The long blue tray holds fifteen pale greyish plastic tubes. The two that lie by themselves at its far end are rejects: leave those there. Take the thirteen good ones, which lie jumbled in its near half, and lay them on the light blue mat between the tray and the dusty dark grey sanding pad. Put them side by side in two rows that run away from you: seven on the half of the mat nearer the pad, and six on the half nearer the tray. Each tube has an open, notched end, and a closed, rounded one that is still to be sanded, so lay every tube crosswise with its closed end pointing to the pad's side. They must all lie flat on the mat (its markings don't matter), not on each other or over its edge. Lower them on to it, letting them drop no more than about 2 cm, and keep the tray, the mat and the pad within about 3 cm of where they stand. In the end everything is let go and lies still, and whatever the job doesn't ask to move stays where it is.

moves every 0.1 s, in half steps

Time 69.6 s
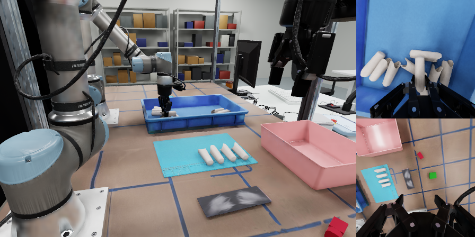C522 R551529347493600500501500400087 L484605515500600500546500411028

hold
L500468500
L500432500
L500408500
L502394500
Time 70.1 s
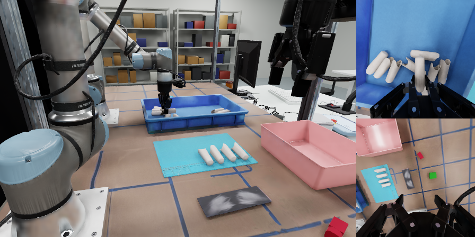C522 R551529347493600500501500400087 L484599515500600500546501411028

L510382472500504498490
L519372444500506498490
L519398444500506500490
L515426454
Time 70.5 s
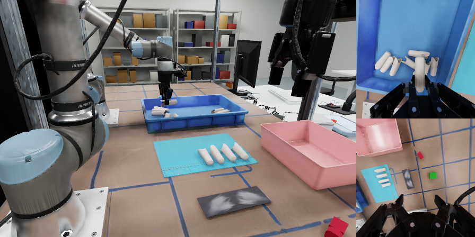C522 R551529347493600500501500400087 L485585511500600500544500410028

L508456472
L504478486
L504488494
L502494496
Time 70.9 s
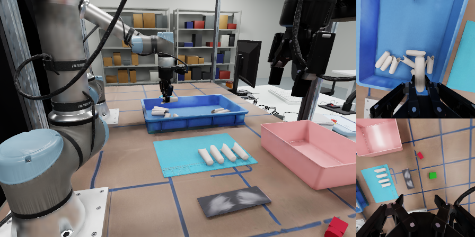C522 R551529347493600500501500400087 L486582508500600500543501410028

L502496498
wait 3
L506498496500504500490
L516498484500514500490
L533498469500530500490
L553500445500550500490
